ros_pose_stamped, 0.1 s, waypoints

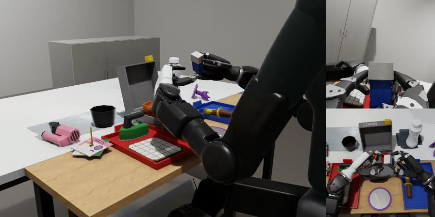R 428 -18 219, 1 98 22, 96 -7 26, 33, tips 21 67 204, 17 121 202, 3 69 135, -20 76 137, -43 84 138. L 441 9 177, -12 -98 14, 96 -9 25, 43, tips 5 83 186, 9 146 182, 20 97 133, 42 104 129, 65 111 125. Camera -164 746 349, 67 -68 -29, -72 -70 0
right_pose: {position: {x: 0.4283, y: -0.0178, z: 0.2189}, orientation: {x: -0.379, y: -0.495, z: -0.625, w: 0.470}}
right_gripper: {position: 0.0330}
right_thumb: {thumb_x: 0.0211, thumb_y: 0.0674, thumb_z: 0.2041}
right_index: {index_x: 0.0169, index_y: 0.1205, index_z: 0.2023}
right_middle: {middle_x: 0.0033, middle_y: 0.0686, middle_z: 0.1346}
right_ring: {ring_x: -0.0202, ring_y: 0.0762, ring_z: 0.1366}
right_little: {little_x: -0.0432, little_y: 0.0841, little_z: 0.1377}
left_pose: {position: {x: 0.4412, y: 0.0095, z: 0.1768}, orientation: {x: 0.543, y: 0.366, z: -0.498, w: 0.568}}
left_gripper: {position: 0.0434}
left_thumb: {thumb_x: 0.0054, thumb_y: 0.0826, thumb_z: 0.1856}
left_index: {index_x: 0.0094, index_y: 0.1458, index_z: 0.1816}
left_middle: {middle_x: 0.0196, middle_y: 0.0969, middle_z: 0.1326}
left_ring: {ring_x: 0.0419, ring_y: 0.1039, ring_z: 0.1291}
left_little: {little_x: 0.0647, little_y: 0.1106, little_z: 0.1252}

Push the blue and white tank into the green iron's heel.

right_pose: {position: {x: 0.4283, y: -0.0180, z: 0.2189}, orientation: {x: -0.380, y: -0.499, z: -0.622, w: 0.469}}
right_gripper: {position: 0.0000}
right_thumb: {thumb_x: 0.0212, thumb_y: 0.0672, thumb_z: 0.2041}
right_index: {index_x: 0.0169, index_y: 0.1206, index_z: 0.2024}
left_pose: {position: {x: 0.4395, y: -0.0115, z: 0.1819}, orientation: {x: 0.541, y: 0.366, z: -0.496, w: 0.573}}
left_gripper: {position: 0.0488}
left_thumb: {thumb_x: 0.0055, thumb_y: 0.0833, thumb_z: 0.1855}
left_index: {index_x: 0.0094, index_y: 0.1450, index_z: 0.1816}
